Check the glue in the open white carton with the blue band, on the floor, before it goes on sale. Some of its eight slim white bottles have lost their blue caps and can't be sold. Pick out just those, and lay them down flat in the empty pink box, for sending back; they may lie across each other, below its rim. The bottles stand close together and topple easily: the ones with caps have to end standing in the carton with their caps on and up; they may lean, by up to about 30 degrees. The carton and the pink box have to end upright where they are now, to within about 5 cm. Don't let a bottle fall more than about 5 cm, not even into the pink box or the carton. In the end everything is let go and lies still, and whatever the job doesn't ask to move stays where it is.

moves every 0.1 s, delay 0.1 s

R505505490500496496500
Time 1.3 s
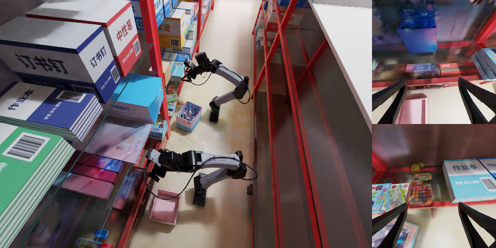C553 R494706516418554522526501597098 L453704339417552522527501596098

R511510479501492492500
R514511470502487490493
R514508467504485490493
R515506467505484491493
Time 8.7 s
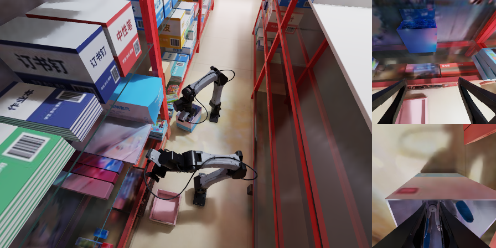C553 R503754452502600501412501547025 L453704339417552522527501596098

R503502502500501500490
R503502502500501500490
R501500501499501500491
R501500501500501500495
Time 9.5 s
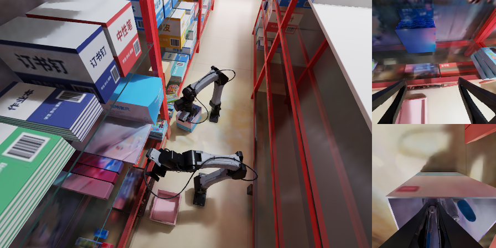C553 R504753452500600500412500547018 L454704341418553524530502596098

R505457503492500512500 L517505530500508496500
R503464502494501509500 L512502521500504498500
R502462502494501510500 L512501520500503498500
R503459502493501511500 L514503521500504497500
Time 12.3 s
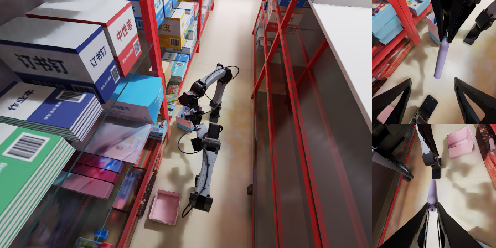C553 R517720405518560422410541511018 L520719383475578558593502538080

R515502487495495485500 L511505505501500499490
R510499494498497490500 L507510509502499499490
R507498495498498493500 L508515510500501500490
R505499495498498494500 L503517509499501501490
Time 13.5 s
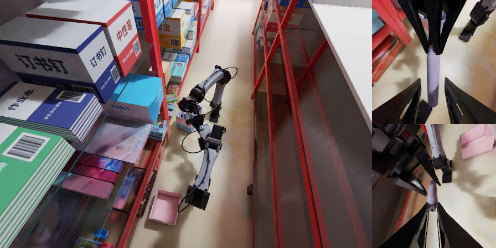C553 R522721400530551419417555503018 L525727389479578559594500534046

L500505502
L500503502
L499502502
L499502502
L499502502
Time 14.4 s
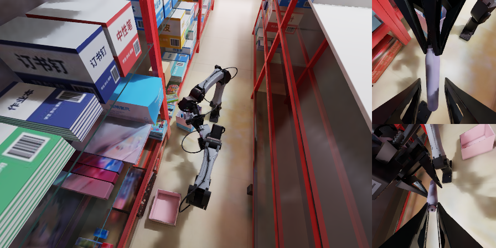C553 R522721400530551419417555503018 L525729390479578559594500533046

hold
L499501502500500500495
L498502505500500500495
L498502504500500501490
L500501501499501501490
L500500500499501500490
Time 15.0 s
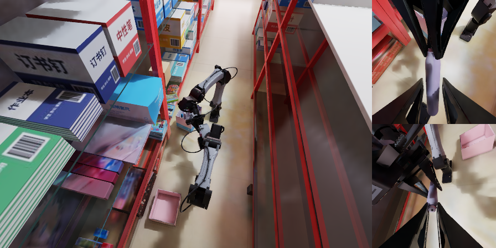C553 R522721400530551419417555503018 L524729391479578559594500534035

L500500500500500500490
L500499500500500500490
L501499499500500500490
L501499500500500500490
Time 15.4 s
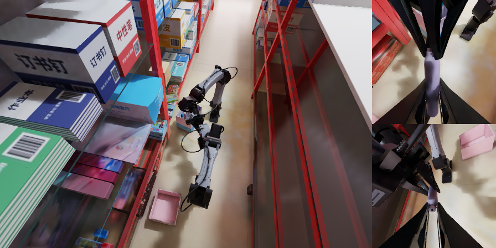C553 R521721400530551419416555504018 L524730391479579558594501533023

L501499500500500500495
L500499500501500500495
R499499500500500500514 L500498499501500500495
R499499501500500500512 L500499500500500500505
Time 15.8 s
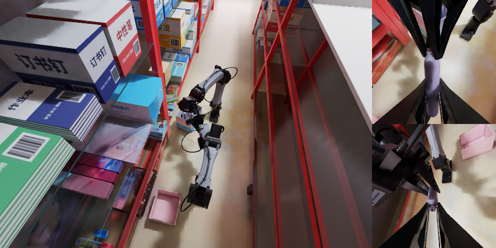C553 R521721400530551419416555504020 L524730391479579558594501533023

R498497504500500500506 L501505492500499500500
R497495507 L501509483500497500500
R496492512 L489510480498489499500
R493490516500499502500 L475507483498481499500
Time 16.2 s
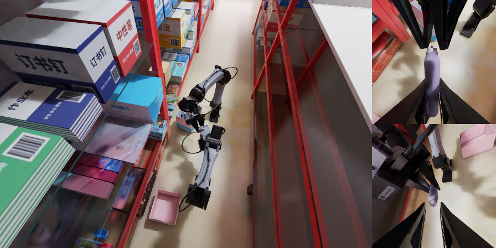C553 R522721401531552420417556504030 L525732388479580556594501533023

R491492519502499504500 L466505487498476499500
R490495520503498506500 L461505486498473499500
R489501520504498507500 L461506486497473498500
R487506520506498508500 L461505485497473498500
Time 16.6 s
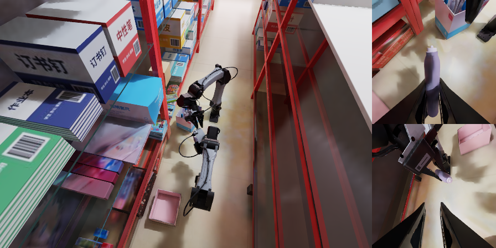C553 R520719407531556423417556507030 L514734383467583546582501557023

R487508521508498509500 L463505484497474498500
R486509522509498509500 L467505483496474498500
R486509522509498510500 L469504481496475497500
R486510523509498510500 L470503481497474497500
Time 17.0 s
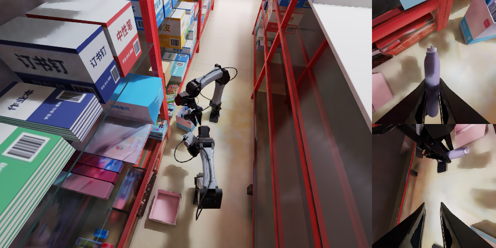C553 R518722414530564429415552511030 L502737377458586529562504578023

R486510523510498509500 L472500480499474496500
R486510524510498508500 L475499479500475496500
R486510524511498508500 L477498477501475496500
R487510525511498508500 L478497477501475496500
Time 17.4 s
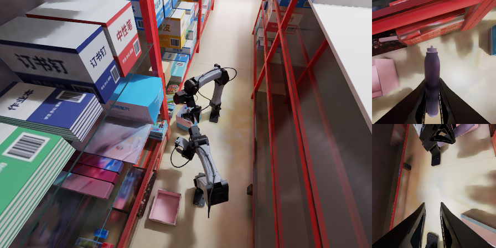C553 R515724420527572436413546515030 L494739370456589513541507591023

R487510525511498508500 L479497476501475496500
R487511525511498508500 L479497476501475496500
R487511526511498508500 L481497475502475496500
R488511526512498507500 L482497475502475496500
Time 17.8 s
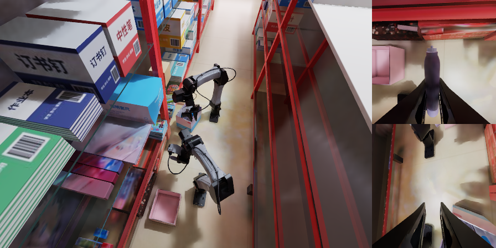C553 R512727426523580444410539518030 L487741360459591497514509599023

R488510527512498507500 L484497475502475496500
R488510527512498506500 L485498474502475496500
R488510527512498506500 L486498473502475497500
R488510527512498506500 L486498473502476497500
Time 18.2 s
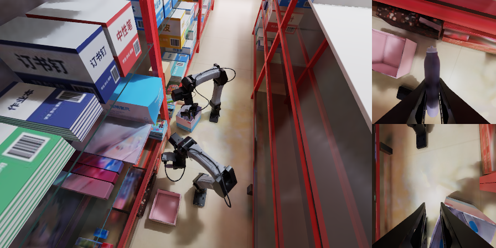C553 R509730433520586453408532521030 L482743351466593485486510598023

R489510528513498506500 L487498473503476497500
R489510528513498506500 L488499472503476497500
R489510528513498506500 L490499472503475497500
R490510529513498505500 L491500471503475497500
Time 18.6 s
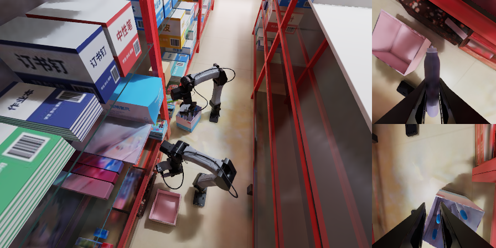C553 R506732439515592463406525523030 L478745340477594477460512591023

R491510530513498504500 L493500471503475497500
R491510530513498504500 L494501470503476497500
R491511530514498504500 L496501470503476498500
R492512530514498504500 L497502469503476498500
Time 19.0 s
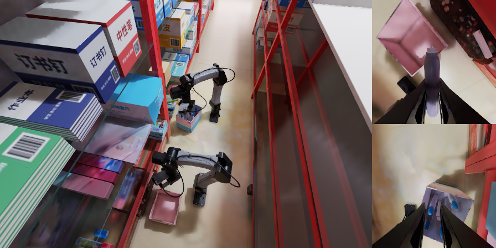C553 R502735447509596474404516525030 L477748328492596473434515574023

R493513531514499503500 L498502469503475498500
R494514532515499502500 L499503468504475498500
R496515531514499502500 L499502470504477499500
R497514528513498501500 L498501474503480500500
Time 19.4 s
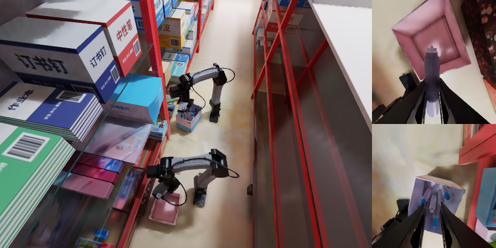C553 R499737454505599485404508526030 L479751316506597475418519553023

R498513525511498501500 L496500479502484501500
R499510520509499500500 L494498487501489502500
R500509518508499500500 L494497489501490503500
R500509517507499500500 L493497488501491503500
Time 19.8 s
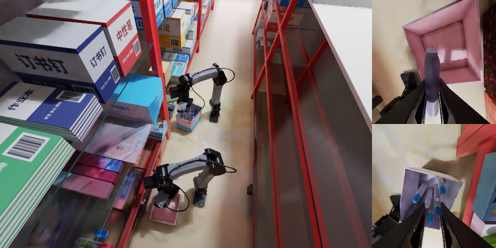C553 R498738457503600492403505525030 L480752312512597477412521543023

R500509516507499500500 L494497487501491503500
R501508516506499499500 L493497489501492503500
R501508515506500499500 L493496490500492503500
R502508515506500499500 L493497490500492503500
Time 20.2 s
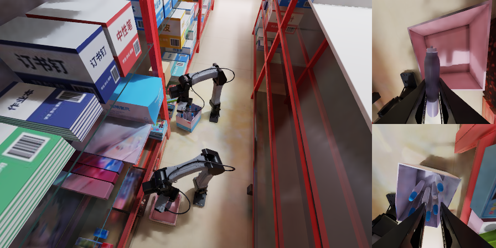C553 R497739459501600495403502525030 L480753309515597479409521536023

R502509514506499499500 L494497489500492503500
R502508513505499499500 L494496490500493503500
R502507512504500499500 L493495493500495503500
R503506511504500499500 L492495496500497504500
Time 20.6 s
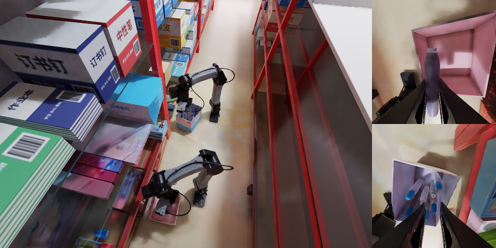C553 R496740461501600498403501525030 L480754306517597481407522530023

R504506510504500499500 L493495497500498504500
R504505509503500498500 L493495497500498504500
R504505509503500498500 L493494497499498503500
R503503507 L494495497499498503500
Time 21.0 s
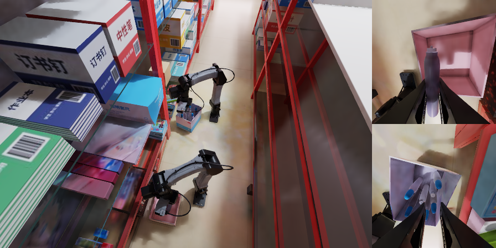C553 R496740462501600499403501525030 L480753306516597481407521530023

R503502505 L497497498
R502500503 L499499499
R502500502
R501499501
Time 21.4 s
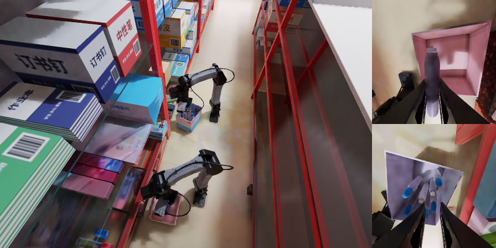C553 R497741463502600501403501525030 L479753305514597481406520528023

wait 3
R501511500500500501495 L503512498501501498500
R503523501500500500495 L506525495501501497500
R503530501500500499494 L511537497502501495500
R502529500 L517544501503502492500
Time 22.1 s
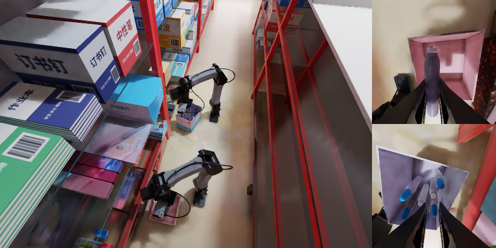C553 R498746464502600501403501525024 L477756303511597480405516526023

R501518500 L516532503503503493500
R501512500 L515528504502503494500
R499508499 L513527504502503496500
R500509499 L514528504502503495500
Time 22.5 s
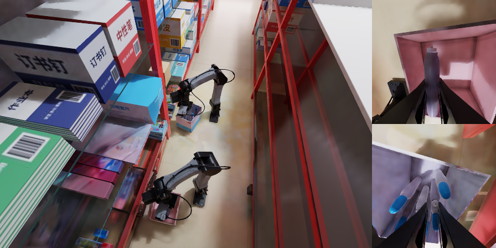C553 R498751464502600501403501525022 L478765303513597480405518526023

R501509500 L515524505502502494500
R501510500 L514521504502502495500
R502510500 L512519504502502496500
R502510500 L512518504502502495500
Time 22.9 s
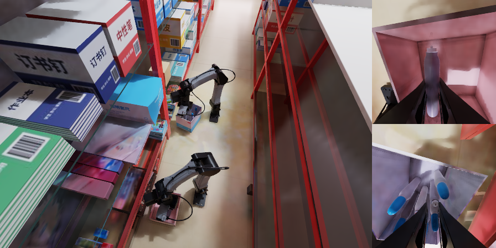C553 R498752464500600501403500525022 L478770302513597480405518526023

R502510500 L513517504502503495500
R502511499 L513517504502502495500
R502511500 L513516504501502496500
R503511500501500497500 L512514505501502496500
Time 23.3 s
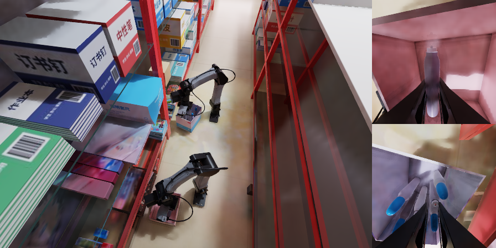C553 R497752464499600501403499525022 L478774302512597480405517526023

R504511500501500496500 L513512505502502495500
R504511500501500496495 L512510505502502495514
R504511500501500496495 L512509505502502495506
R505511499501500496490 L512509505501502496500
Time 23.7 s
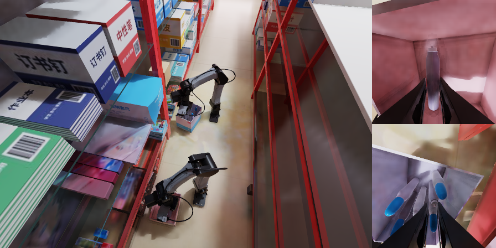C553 R497752464498600501403498525018 L478775302513597480405518526030

R505511499500500495491 L512508505501502496500
R506511499500500495494 L512508505502502496500
R506511499500500495494 L509505503501502497500
R506511499500500495495 L506503502501502498500
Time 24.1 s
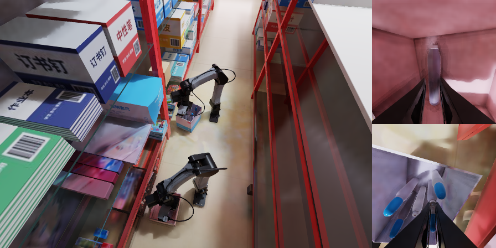C553 R497752464497600501403497525010 L480776303514597481406519527029

R506511498500500495495 L503502501
R506511498500500495495
R506511498500500495495
R506511498500500495505
